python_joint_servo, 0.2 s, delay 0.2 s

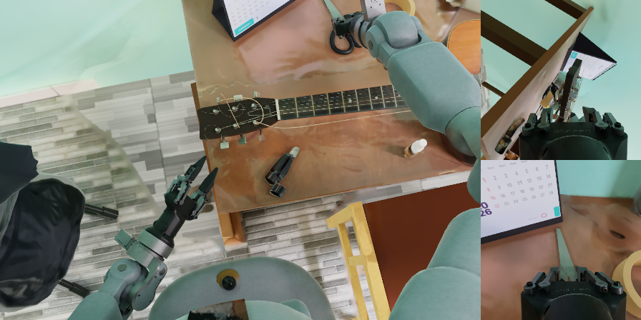R joints -19 49 -44 49 74 -26 0, 658 -393 11, 56 6 -83, 10 -100 -1, 29. L joints 81 -64 10 -77 -128 22 30, 364 -19 78, 70 -71 -5, 41 34 85, 50. Camera 133 -38 1245, 19 -4 -98, -21 -98 0
right.servo_j([-0.333, 0.864, -0.771, 0.849, 1.286, -0.455, 0.006])
right.gripper.move(0.029)
left.servo_j([1.405, -1.109, 0.179, -1.352, -2.233, 0.382, 0.520])
left.gripper.move(0.050)

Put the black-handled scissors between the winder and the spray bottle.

right.servo_j([-0.332, 0.844, -0.768, 0.887, 1.291, -0.470, 0.029])
right.gripper.move(0.000)
left.gripper.move(0.051)
